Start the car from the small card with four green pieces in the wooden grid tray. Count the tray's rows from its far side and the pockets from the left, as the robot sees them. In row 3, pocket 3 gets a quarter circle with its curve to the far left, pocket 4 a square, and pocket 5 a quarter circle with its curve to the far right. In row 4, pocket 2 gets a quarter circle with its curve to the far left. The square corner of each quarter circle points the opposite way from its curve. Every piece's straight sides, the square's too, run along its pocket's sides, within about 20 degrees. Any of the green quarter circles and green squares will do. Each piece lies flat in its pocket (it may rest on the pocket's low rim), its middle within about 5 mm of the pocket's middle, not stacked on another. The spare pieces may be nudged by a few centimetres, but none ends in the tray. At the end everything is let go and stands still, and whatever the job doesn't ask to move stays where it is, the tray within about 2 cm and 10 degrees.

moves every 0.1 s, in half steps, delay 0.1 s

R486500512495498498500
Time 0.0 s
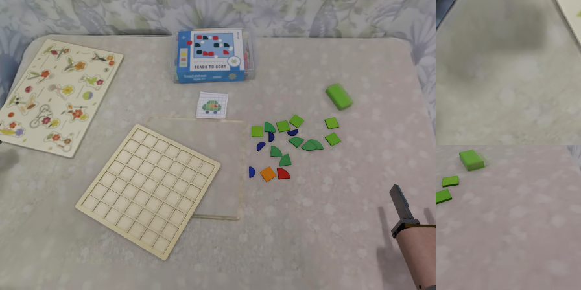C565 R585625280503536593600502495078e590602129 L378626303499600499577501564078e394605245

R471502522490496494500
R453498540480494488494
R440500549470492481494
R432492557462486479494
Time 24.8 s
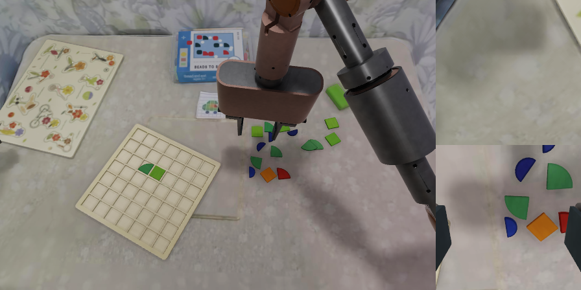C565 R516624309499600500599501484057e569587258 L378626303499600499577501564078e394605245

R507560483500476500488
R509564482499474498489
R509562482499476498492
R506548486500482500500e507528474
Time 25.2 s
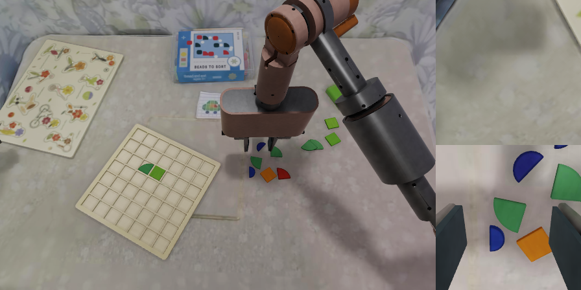C565 R518635306500600500600500501040e573592254 L378626303499600499577501564078e394605245

R505536488500488500500e503522479
R502522495500494500500
R501512497
R502504499
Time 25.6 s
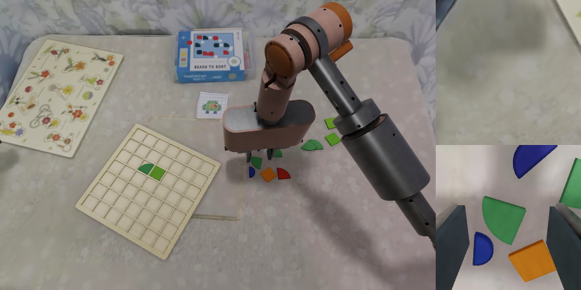C565 R518641304500600500600500509039e574596251 L378626303499600499577501564078e394605245

hold
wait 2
R498504501500496500500
R495508503500494500500
R495510503500494500500
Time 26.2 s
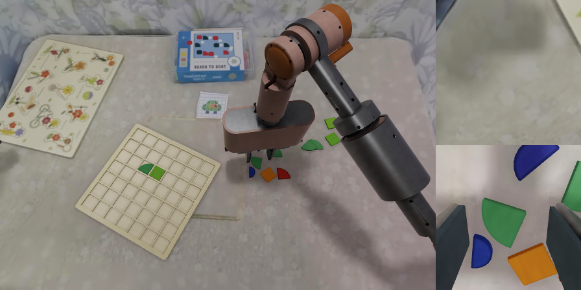C565 R518642304500600500599500511039e574596251 L378626303499600499577501564078e394605245

R497514504500494500500
R499514503
R498514501
R498510501
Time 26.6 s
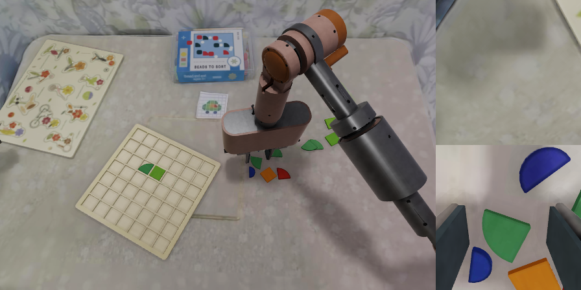C565 R518645305500600500599500514039e574596251 L378626303499600499577501564078e394605245

R500508500
R500504500500498500481
R500502500500498500481
R500500500500500500493
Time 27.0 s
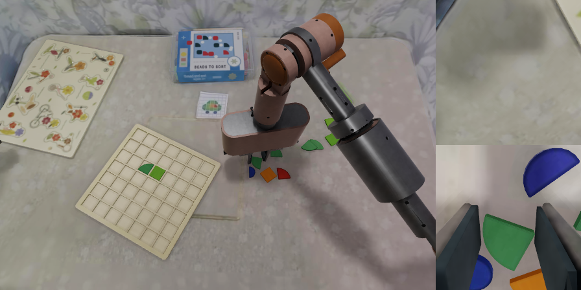C565 R518646305500600500599500515025e574596251 L378626303499600499577501564078e394605245

hold
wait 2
R493484499501506502507
R487466497501510502500
R462456495501528506500
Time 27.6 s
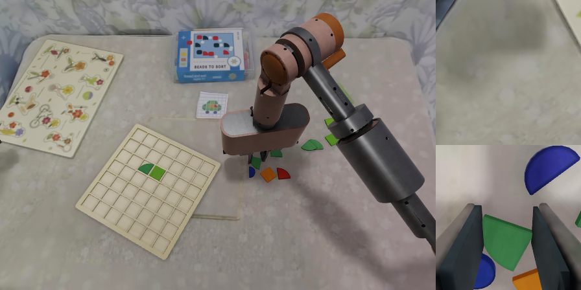C565 R517645305499600500599501512024e573596250 L378626303499600499577501564078e394605245

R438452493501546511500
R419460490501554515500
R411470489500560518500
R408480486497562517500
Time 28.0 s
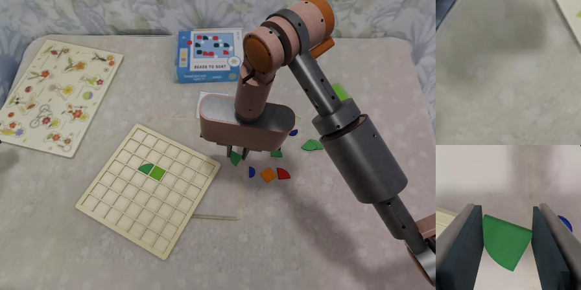C565 R504636304492600502597509476023e564596250 L378626303499600499577501564078e394605245

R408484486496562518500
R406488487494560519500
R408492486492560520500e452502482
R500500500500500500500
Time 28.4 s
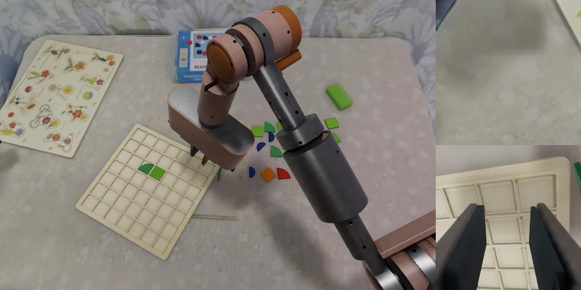C565 R486633301480598505573518434021e552597245 L378626303499600499577501564078e394605245

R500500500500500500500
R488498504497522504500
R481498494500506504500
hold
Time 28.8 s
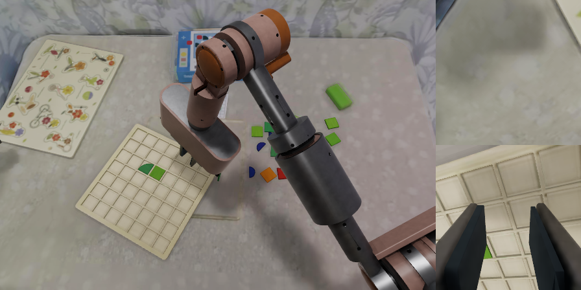C565 R483633301479597506568519430021e550597245 L378626303499600499577501564078e394605245

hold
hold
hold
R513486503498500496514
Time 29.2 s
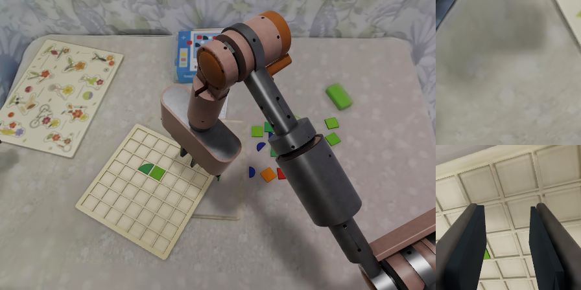C565 R483633301478597506568519430021e551597245 L378626303499600499577501564078e394605245

R525472505496500493505
R562462516496500484522
R592458523495500478524e542460552
R590466524495500478516e545464549
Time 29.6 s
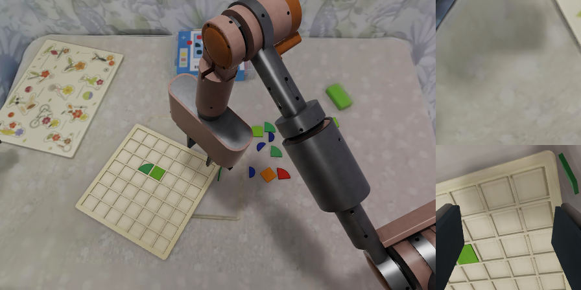C565 R492627302486599503570512429049e553594249 L378626303499600499577501564078e394605245

R577476519495500482507
R552484514496500488500
R536490509498502492500
R518496504
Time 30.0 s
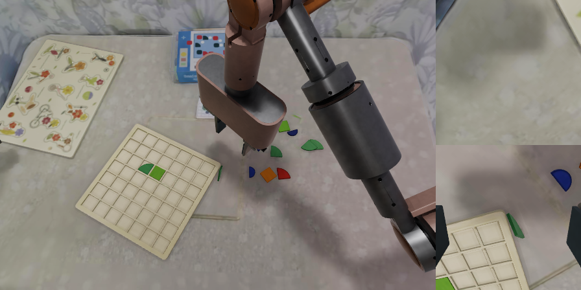C565 R505623306497600500570502429060e559588256 L378626303499600499577501564078e394605245

R505500502
R500500500
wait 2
R494510492500486500493
R489520483500474500493
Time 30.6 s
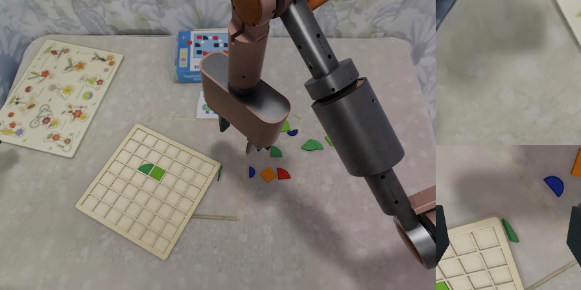C565 R507623306499600500571501430058e560588256 L378626303499600499577501564078e394605245

R481538472500460500484
R475554463500448500485
R476562463499450498491
R480562465500456500495
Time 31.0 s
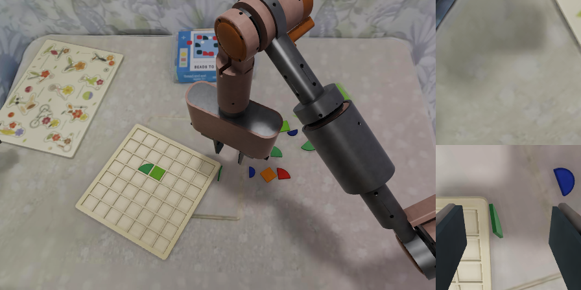C565 R503631300499600500590501456040e561592253 L378626303499600499577501564078e394605245

R486554478500472500500
R493546486500486500500
R504526491500494500500
R512510494
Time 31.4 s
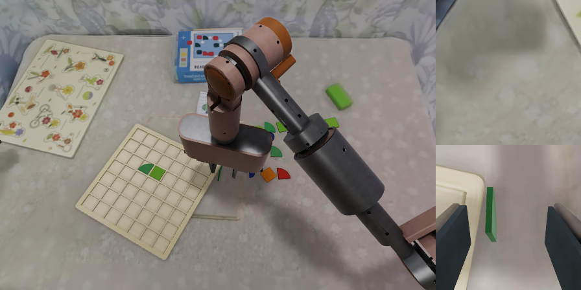C565 R500641296499600500596501473037e562596250 L378626303499600499577501564078e394605245

R515502495
R515500495
R509498495500484500500
R501496497500468500500
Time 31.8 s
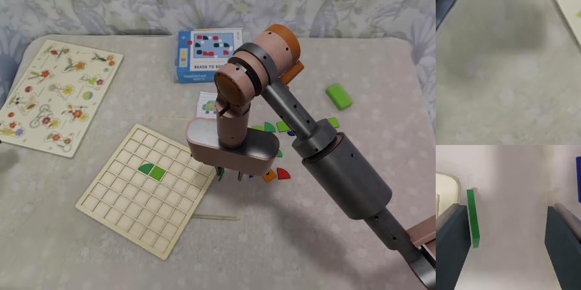C565 R503642295499600500597501475037e565597249 L378626303499600499577501564078e394605245

R495496496500454500500
R494496496500446500500
R494498496500444500500
R495498496500442500500
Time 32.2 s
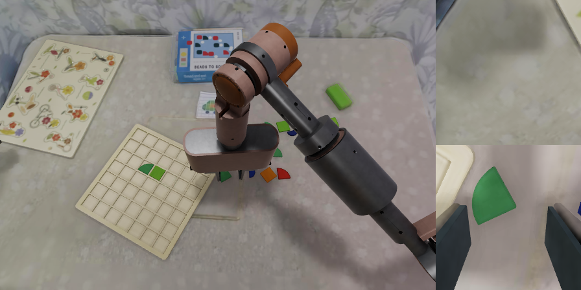C565 R503641294499600499599501511037e567595251 L378626303499600499577501564078e394605245

R496500497500450500500
R497502499502458499500
R497502499502470499500
R499502498500482500500
